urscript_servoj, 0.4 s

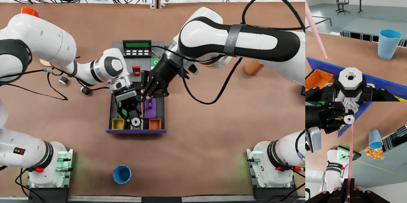R joints 10 -3 47 -122 64 120 72, 169 63 361, -50 60 -62, -77 -64 0, 7. L joints -14 29 -30 -130 -43 115 148, 148 109 103, -83 -30 -47, -33 94 -1, 40. Camera -99 22 1033, 36 1 -93, 0 -100 -1
servoj([0.1777, -0.0475, 0.8165, -2.1335, 1.1184, 2.0986, 1.2634]) # right
rq_move(235) # right
servoj([-0.2487, 0.4997, -0.5235, -2.2748, -0.7497, 2.0070, 2.5902]) # left
rq_move(142) # left

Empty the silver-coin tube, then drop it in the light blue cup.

servoj([0.1687, -0.3478, 0.6658, -2.3203, 1.1815, 1.8699, 1.2077]) # right
rq_move(255) # right
servoj([-0.2686, 0.3909, -0.6123, -2.3002, -0.6873, 1.9074, 2.5429]) # left
rq_move(254) # left
